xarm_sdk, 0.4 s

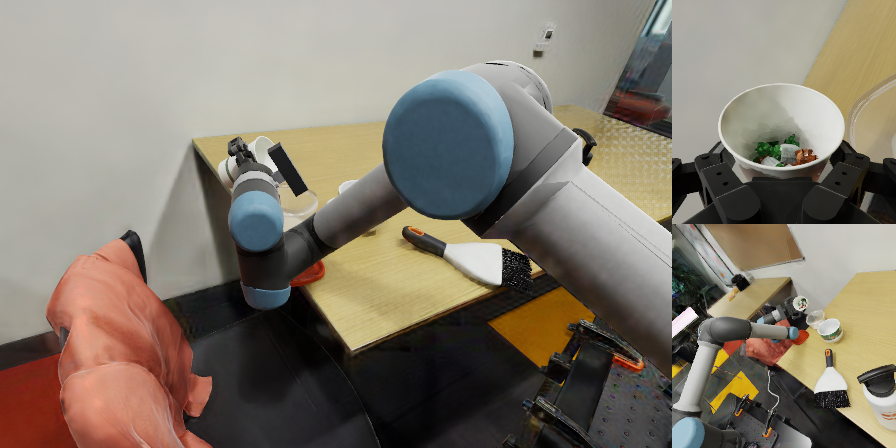R 838 19 159, 76 -64 -15, -46 -35 -82, 79. Camera 254 526 530, 49 -68 -54, -75 -64 13
arm.set_servo_cartesian([838.0, 19.2, 158.6, -100.5, -34.0, -124.1])
arm.set_gripper_position(790)

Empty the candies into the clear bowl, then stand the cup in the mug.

arm.set_servo_cartesian([844.0, 11.7, 160.5, -99.6, -29.2, -125.2])
